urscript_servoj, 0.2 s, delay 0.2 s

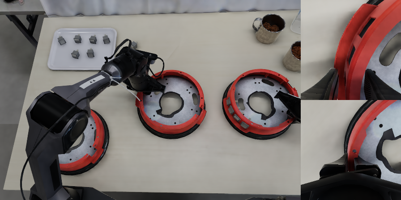R joints -16 103 -53 0 45 23, 282 -377 56, -3 -1 -100, 62 78 -3, 9. L joints -29 119 -81 1 52 -13, 366 100 60, 10 -2 -100, -28 -96 -1, 31. Camera 0 1 853, 38 8 -92, 6 -100 -7
servoj([-0.2748, 1.8027, -0.9232, -0.0001, 0.7884, 0.4096]) # right
rq_move(233) # right
servoj([-0.5128, 2.0747, -1.4184, 0.0223, 0.9059, -0.2320]) # left
rq_move(177) # left

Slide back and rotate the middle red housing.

servoj([-0.2731, 1.8182, -0.9211, 0.0113, 0.7748, 0.4215]) # right
rq_move(255) # right
servoj([-0.5130, 2.0711, -1.4067, 0.0246, 0.9043, -0.2333]) # left
rq_move(214) # left
